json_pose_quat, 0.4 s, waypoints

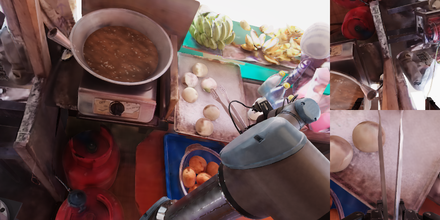R 523 -472 104, 20 9 -98, 67 -73 7, 25. L 372 369 439, 48 0 -88, 0 100 0, 88. Camera -15 -12 912, 53 -12 -84, 19 -95 26
{"right": {"position": [0.523, -0.472, 0.104], "rotation": [0.005, -0.925, -0.364, -0.110], "gripper": 0.025}, "left": {"position": [0.372, 0.369, 0.439], "rotation": [0.249, 0.002, 0.969, 0.001], "gripper": 0.088}}

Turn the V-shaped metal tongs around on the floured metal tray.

{"right": {"position": [0.487, -0.464, 0.093], "rotation": [0.008, -0.978, -0.145, -0.150]}}
